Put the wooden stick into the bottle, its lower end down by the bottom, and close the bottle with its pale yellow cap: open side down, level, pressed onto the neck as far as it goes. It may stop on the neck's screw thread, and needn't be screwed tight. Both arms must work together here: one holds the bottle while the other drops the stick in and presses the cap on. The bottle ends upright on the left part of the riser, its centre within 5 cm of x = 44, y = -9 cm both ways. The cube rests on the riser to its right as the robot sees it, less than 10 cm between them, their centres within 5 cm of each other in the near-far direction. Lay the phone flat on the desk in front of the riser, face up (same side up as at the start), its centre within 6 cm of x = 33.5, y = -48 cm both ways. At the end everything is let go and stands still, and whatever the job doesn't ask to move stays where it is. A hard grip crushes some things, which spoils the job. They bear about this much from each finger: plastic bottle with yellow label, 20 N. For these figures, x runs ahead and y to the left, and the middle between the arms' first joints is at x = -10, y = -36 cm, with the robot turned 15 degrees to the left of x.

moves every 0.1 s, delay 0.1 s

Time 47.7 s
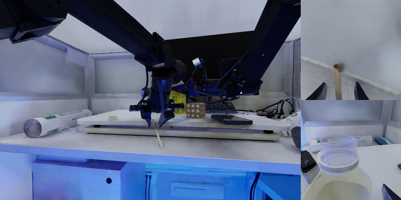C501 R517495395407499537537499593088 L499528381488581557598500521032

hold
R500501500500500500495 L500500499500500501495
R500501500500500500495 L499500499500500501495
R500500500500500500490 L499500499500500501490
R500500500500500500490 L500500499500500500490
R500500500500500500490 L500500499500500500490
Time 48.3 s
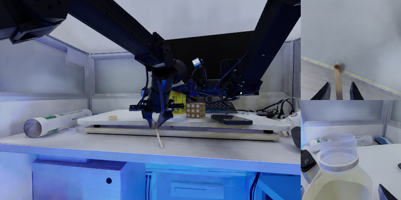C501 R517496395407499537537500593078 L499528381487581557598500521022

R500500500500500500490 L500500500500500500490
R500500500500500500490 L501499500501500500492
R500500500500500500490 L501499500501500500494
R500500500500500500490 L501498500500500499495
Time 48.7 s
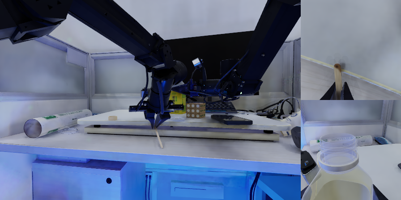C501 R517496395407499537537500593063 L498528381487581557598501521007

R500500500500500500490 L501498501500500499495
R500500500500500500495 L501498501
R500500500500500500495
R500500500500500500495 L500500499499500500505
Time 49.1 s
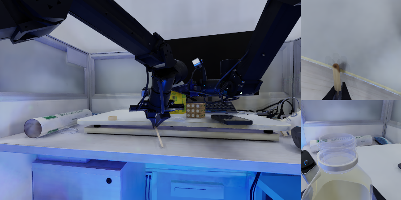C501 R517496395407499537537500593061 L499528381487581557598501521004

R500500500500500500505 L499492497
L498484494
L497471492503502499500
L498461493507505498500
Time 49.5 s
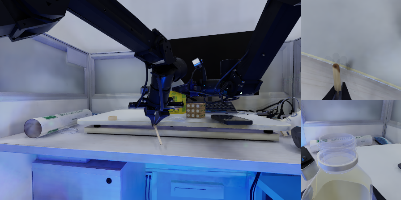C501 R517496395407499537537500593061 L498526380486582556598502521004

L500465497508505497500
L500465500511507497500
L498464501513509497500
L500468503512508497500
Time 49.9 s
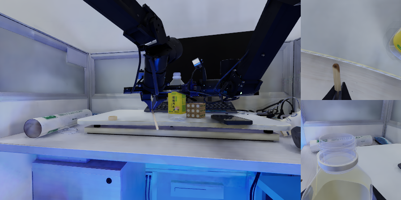C501 R517496395407499537537500593061 L496512377494576565599496514004

L500465505514509497500
L498465503514510497500
L499469504512509497500
L500465504513509496500
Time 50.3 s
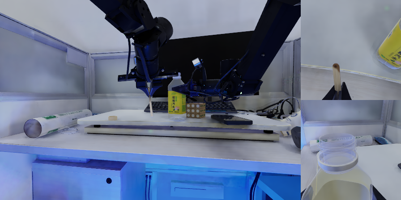C501 R517496395407499537537500593061 L495500377504565576600492502005

L500465502514511496500
L500469502512509497500
L501465504514509496500
L499463502514511496500
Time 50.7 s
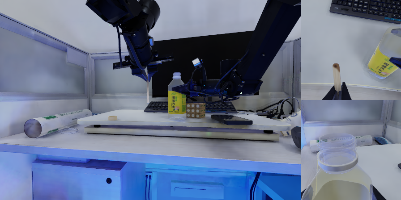C501 R517496395407499537537500593061 L494489377516553583599488489005

L500468502512509497500
R500498500 L500464502513509496500
R500497500 L500464501514511496500
R500497500 L501469501512509497500
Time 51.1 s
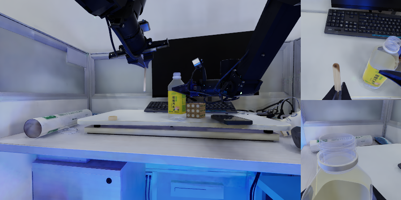C501 R517496395407499537537500593061 L493477377527540588596487476005

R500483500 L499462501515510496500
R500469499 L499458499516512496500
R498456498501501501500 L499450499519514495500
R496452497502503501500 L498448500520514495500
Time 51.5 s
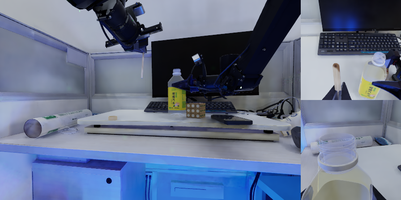C501 R517490395407500538538501593060 L491464378540523589592487462005

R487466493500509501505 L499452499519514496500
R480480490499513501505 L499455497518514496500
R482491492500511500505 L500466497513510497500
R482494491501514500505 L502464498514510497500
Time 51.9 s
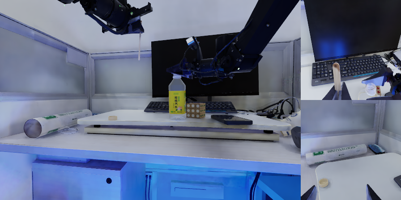C501 R511479392412499547547501588052 L489449378554503584584492447005

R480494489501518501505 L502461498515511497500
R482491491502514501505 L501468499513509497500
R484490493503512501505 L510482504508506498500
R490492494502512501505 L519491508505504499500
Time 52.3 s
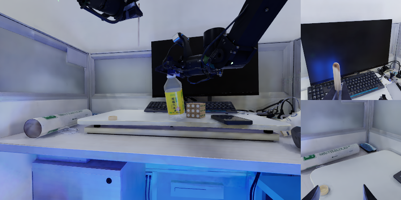C501 R503479388422500562562501578045 L489437378562488578578497438005

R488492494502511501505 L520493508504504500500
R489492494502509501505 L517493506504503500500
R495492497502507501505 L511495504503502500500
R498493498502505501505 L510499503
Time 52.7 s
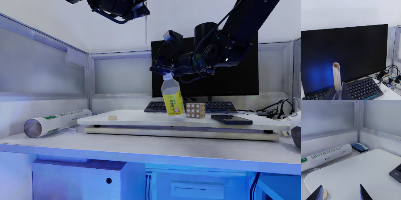C501 R498479386430501571571501570038 L495434381564485575576499435005

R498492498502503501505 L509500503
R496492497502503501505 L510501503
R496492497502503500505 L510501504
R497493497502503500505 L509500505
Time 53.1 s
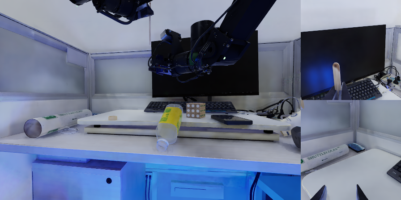C501 R497479386433501575575501567031 L498434382565484574575499434005

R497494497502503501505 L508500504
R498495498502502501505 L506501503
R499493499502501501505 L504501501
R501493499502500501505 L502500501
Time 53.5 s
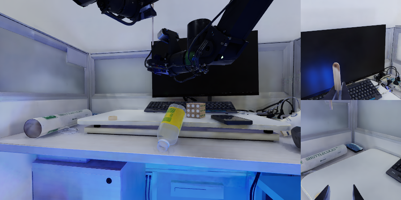C501 R496479385436500577577500564024 L500435384565485574575499434005

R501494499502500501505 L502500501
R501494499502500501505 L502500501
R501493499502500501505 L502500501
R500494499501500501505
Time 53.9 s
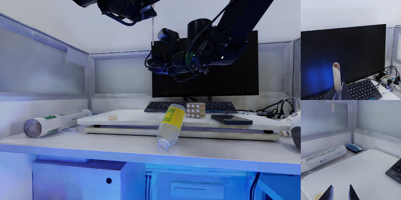C501 R496478385436500577577500564017 L500435384565485575575499434005

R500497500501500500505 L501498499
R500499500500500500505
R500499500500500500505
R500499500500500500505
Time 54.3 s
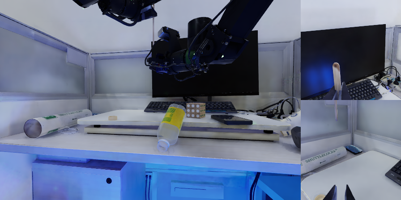C501 R496478385436499577577500564010 L500435384565484574575500434005

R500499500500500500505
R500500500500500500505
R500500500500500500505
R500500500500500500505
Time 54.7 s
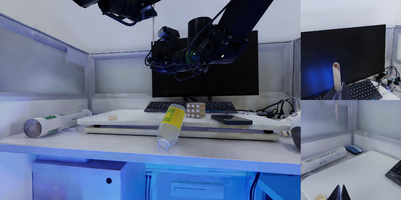C501 R496477385436499577577500564003 L500435384565484574575500434005

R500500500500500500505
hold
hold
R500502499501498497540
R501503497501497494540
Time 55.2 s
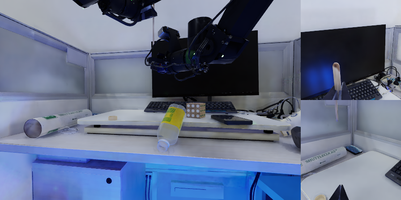C501 R496477385436499577577499564006 L500435384565484574575500434005

R501507494503495489540
R502511492504493484540
R502515490504491481540
R502516488504491480526
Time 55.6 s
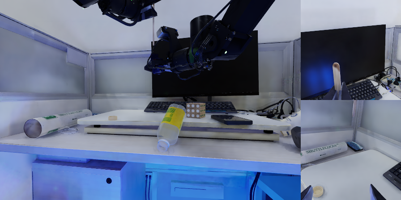C501 R496479383432505573572486568069 L500435384565484574575500434005

R501516488505491480510
R502517488505491480500
R502517488505490480500
R502516488505490480500
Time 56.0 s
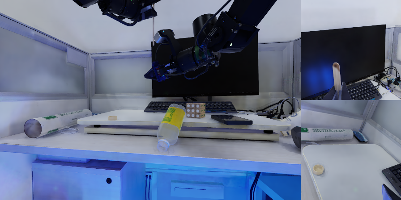C501 R497484379427518566558465574087 L500435384565484574575500434004

R502515489505491480500
R502514489505491480500
R502514488504490480500
R502515488504490480500
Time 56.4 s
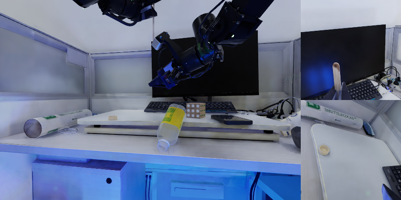C501 R499489375427532560539448576087 L500435384565484574575500434004

R502515487504490480500
R502515487504490480500
R503515488505491480500
R503515489505491480500
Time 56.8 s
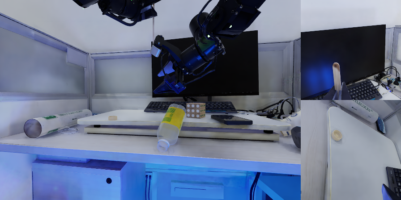C501 R500493371429546554516436575087 L500435384565484574575500434004

R503515488505491480500
R503514488504491480500
R504514488504491480500
R504515488504491480500
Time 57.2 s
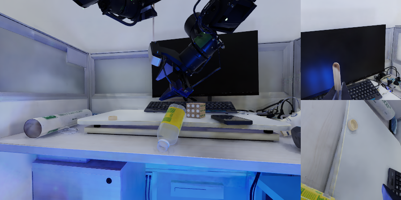C501 R501498367437559550491430571087 L500435384565484574575500434004

R504515488504491480500
R504514488505491480500
R505513489505491480500
R505514489504491480500
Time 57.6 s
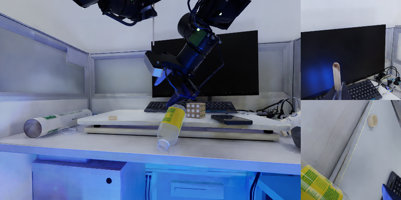C501 R502503363448570548466431563087 L500435384565484574575500434004

R505514489504491480500
R505514488504491480500
R505514488504491480500
R506515488504492480500
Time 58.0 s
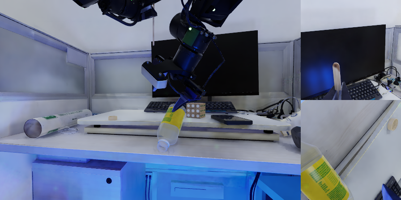C501 R504507360460578549443438554087 L500435384565484574575500434004

R506515488504492479500
R506515488504491479500
R506515488503492480500
R507515489502493482500
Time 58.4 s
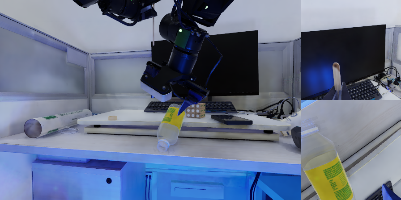C501 R506511356475582551424450542087 L500435384565484574575500434004

R506513491501494486500
R505513492501495488500
R505513493501496488500
R504512493501496488500
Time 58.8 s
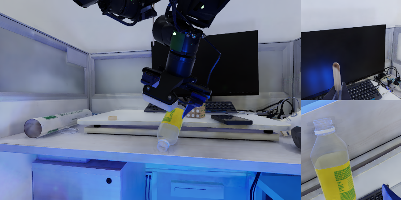C501 R507513354484583553414462534087 L500435384565484574575500434004

R504510494501496489500
R504510494500496490500
R504511494500497491500
R504510495499498493500
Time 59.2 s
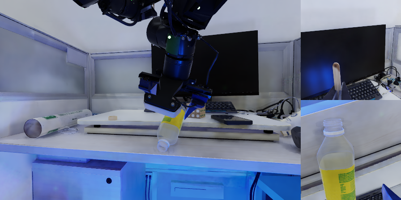C501 R508515352490583555409470529087 L500435384565484574575500434004

R503508497499499496500
R503506498
R502506498
R502506498
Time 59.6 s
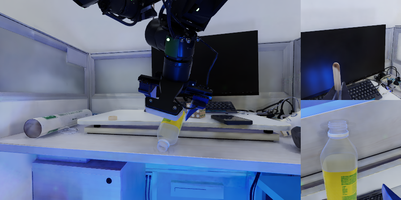C501 R508516352492583555408473528087 L500435384565484574575500434004

R502506497
R502505497
R501503498
R501502499
hold
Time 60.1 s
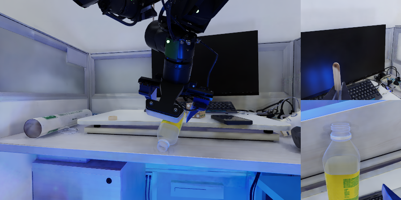C501 R508517352493583555408474528087 L500435384565484574575500434004

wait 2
R501504504
R502509508500499501500
R501516515
R500518518501499503500
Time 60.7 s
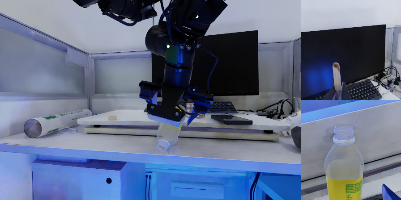C501 R509520353494584554407475528087 L500435384565484574575500434004

R499516516501498503500
R497511513501498503500
R496510511
R496509510
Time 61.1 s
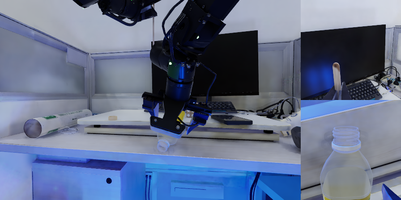C501 R510527358492584554407474527087 L500435384565484574575500434004

R496506509
R497504508
R497502507
R497502507
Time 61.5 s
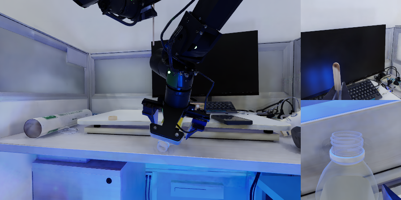C501 R510530360493584554407475527087 L500435384565484574575500434004

R497503507
R497504507
R497501505
R497499504
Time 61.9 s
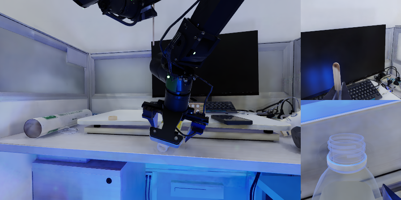C501 R510532361493584554407475527087 L500435384565484574575500434004

R497497503
R498497503
R498497503
R498498503
R498498502
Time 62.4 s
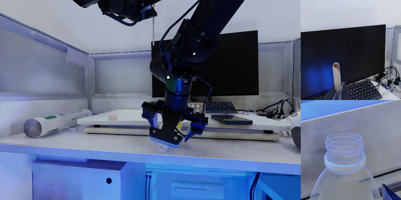C501 R509532362492584554407474527087 L500435384565484574575500434004

hold
hold
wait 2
R500500500500500500494
R500500500500500500494
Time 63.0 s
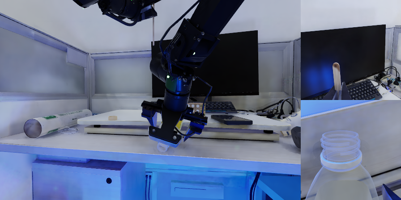C501 R509532362491583554407473526086 L500435384565484574575500434004

R500500500500500500489
R500500500500500500489
R500500500500500500489
R500500500500500500489
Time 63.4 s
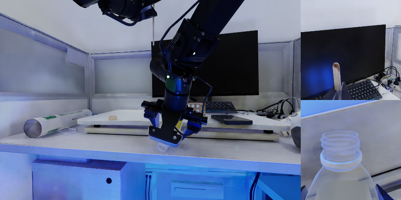C501 R509532362491583554407473526071 L500435384565484574575500434004

R500500500500500500489
R500500500500500500489
R500500500500500500489
R500500500500500500489
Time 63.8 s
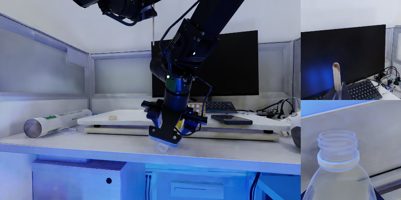C501 R509532362491583554407473526058 L500435384565484574575500434004

R500500500500500500494
R500500500500500500494
R500496500500500500494
R501492500500500500504
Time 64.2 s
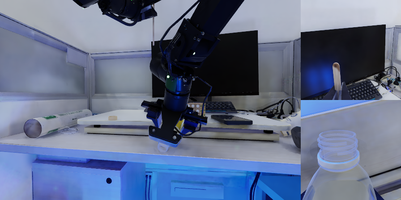C501 R509532362491583554407473526058 L500435384565484574575500434004

R501484500
R501476501
R501478501
R502484499
